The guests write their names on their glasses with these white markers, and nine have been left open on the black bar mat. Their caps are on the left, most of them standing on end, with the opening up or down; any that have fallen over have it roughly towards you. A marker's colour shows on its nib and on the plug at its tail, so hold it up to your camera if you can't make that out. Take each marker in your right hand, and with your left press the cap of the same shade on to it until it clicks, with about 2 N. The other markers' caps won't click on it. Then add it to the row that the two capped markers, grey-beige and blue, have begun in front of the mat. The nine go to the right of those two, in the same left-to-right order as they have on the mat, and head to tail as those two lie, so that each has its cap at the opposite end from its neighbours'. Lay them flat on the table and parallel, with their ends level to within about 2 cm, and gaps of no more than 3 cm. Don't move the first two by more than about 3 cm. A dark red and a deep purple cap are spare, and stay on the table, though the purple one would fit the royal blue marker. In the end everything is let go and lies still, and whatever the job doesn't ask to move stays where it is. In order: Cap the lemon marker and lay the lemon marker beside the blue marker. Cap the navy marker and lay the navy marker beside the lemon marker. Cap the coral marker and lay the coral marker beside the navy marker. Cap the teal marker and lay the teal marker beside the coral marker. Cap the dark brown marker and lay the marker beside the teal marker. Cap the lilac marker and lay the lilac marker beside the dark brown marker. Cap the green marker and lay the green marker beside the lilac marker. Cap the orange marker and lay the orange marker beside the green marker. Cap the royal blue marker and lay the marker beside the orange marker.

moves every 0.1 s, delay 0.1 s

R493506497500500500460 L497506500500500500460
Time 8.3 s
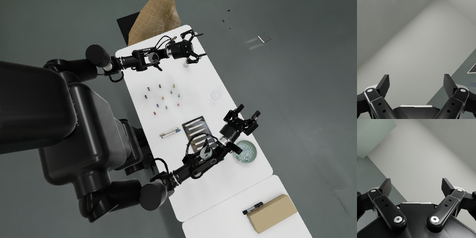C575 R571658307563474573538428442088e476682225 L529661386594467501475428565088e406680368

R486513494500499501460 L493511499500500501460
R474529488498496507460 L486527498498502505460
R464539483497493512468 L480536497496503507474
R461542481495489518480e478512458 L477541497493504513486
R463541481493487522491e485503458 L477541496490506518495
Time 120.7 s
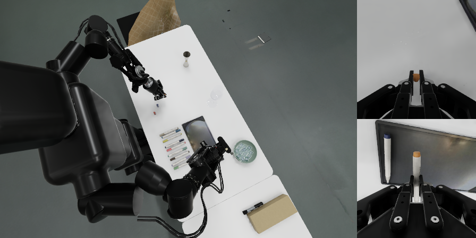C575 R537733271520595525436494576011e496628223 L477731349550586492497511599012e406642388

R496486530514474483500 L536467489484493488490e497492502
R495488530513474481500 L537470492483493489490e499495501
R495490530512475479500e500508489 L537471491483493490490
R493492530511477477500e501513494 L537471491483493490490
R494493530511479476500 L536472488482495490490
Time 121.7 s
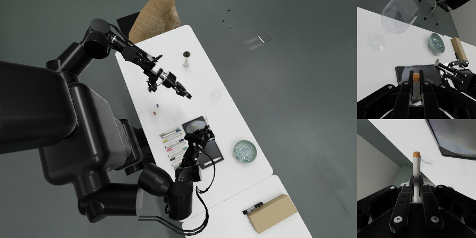C575 R534720305542541581418555514011e496636223 L514701334577550460492570571012e411646385

R491491532504495489500e499517506 L526492486497500498490e515519487
R494489522502499495500 L516503490
R493491514 L510506492
R496492509 L504505497
R499495504e500501496 L501503501
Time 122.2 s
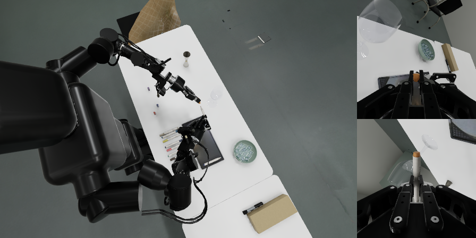C575 R530716315542535584423563512011e496641227 L522701328578547458494572569012e417652381

Re500503495 L501501503
L501501502
L500501502
L500501502
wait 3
L501502499
L502505497
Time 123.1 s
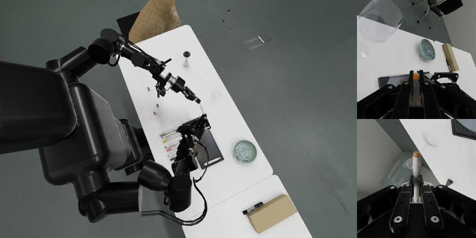C575 R530715315542535584423563512011e496641226 L522701329578547459493572569012e417653380

L502506495
L502505494
L502501494e500509497
L501498494e499509497
L500498495
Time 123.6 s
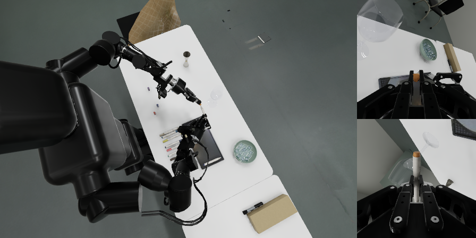C575 R530715315542535584423563512011e496641226 L523703327578548459493572569012e418655379

L500499496
L500502496
L501503496
L501502497
L501501498
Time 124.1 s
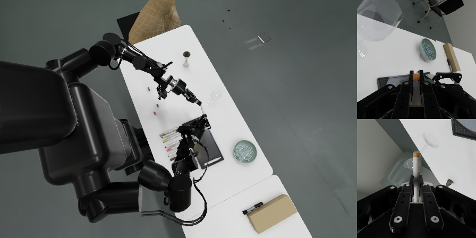C575 R530715315542535584423563512011e496641226 L523704326578547459493572569012e418656378

L500500498
L500500498
L500500498
L499500498
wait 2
L503503497
L505506495
L506508493
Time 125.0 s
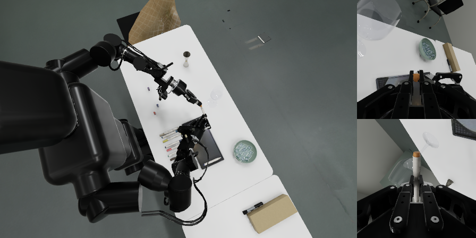C575 R530715315542535584423563512011e496641226 L524704325578547458493572569012e419657378

L506509492
L504506494
L502503497
L500500500
L499499501
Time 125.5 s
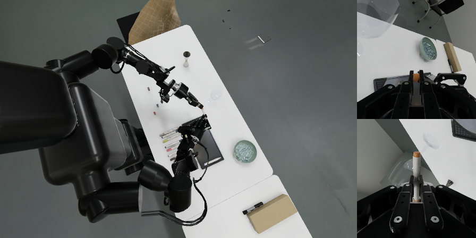C575 R531716314543535583423563513011e496641226 L526707323578547459493572569012e421658375

hold
hold
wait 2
L500499501499500500520
L500499501499500500520
R497503491 L493496504500500500515
